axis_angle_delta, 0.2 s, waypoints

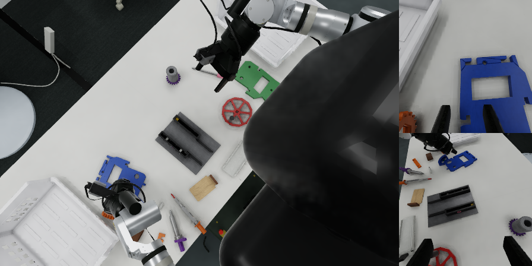R 359 -175 226, 9 74 -67, 97 -20 -9, 91. L 376 329 56, 62 17 -77, 28 -96 1, 41. Camera 170 86 932, 13 -14 -98, -75 -66 0

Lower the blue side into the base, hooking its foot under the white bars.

left position: 0.1 -0.1 0.1; rotation: 0.27 0.64 -0.72 0.2; gripper: 4.0
